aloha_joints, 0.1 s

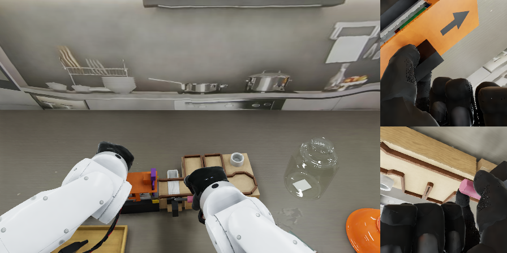R joints -78 -68 46 -102 -81 20 36, 451 -23 96, 2 34 -94, -100 5 0, 12, tips -14 -136 174, -16 -165 171, -13 -137 112, 2 -131 102, 13 -132 90. L joints 63 -56 -39 -99 85 24 -55, 500 168 99, 1 -1 -100, 99 14 1, 13, tips 7 135 180, 2 165 177, 2 139 117, 13 138 107, 27 128 86. Camera 73 -8 682, 73 0 -68, 1 -100 1
[1.096, -0.978, -0.681, -1.723, 1.476, 0.422, -0.958, 0.14, 0.007, 0.135, 0.180, 0.002, 0.165, 0.177, 0.002, 0.139, 0.117, 0.013, 0.138, 0.107, 0.027, 0.128, 0.086, -1.364, -1.194, 0.809, -1.788, -1.414, 0.346, 0.620, 0.13, -0.014, -0.136, 0.174, -0.016, -0.165, 0.171, -0.013, -0.137, 0.112, 0.002, -0.131, 0.102, 0.013, -0.132, 0.090]

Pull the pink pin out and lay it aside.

[1.096, -0.978, -0.681, -1.723, 1.476, 0.422, -0.958, 0.00, 0.007, 0.136, 0.180, 0.002, 0.166, 0.177, 0.002, 0.139, 0.117, 0.013, 0.138, 0.107, 0.027, 0.128, 0.086, -1.410, -1.164, 0.794, -1.826, -1.433, 0.360, 0.616, 0.00, -0.014, -0.136, 0.174, -0.016, -0.166, 0.171, -0.013, -0.137, 0.112, 0.002, -0.131, 0.102, 0.013, -0.132, 0.090]
